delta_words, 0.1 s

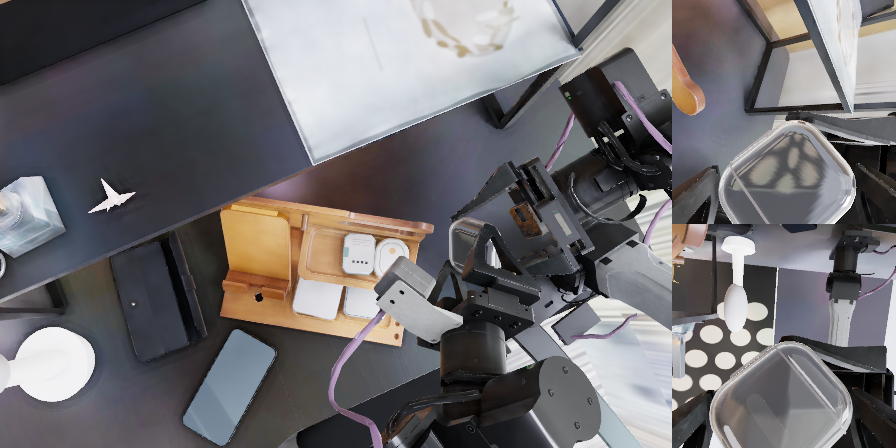R 151 524 70, -83 33 -46, 51 9 -86, 69. L 136 518 57, 13 45 88, 33 -86 39, 69. Camera 787, 0 99 17, 100 0 0

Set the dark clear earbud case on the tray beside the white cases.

R down 1 tipaway 0 close 27 L right 6 down 4 away 3 tipaway 0 close 27
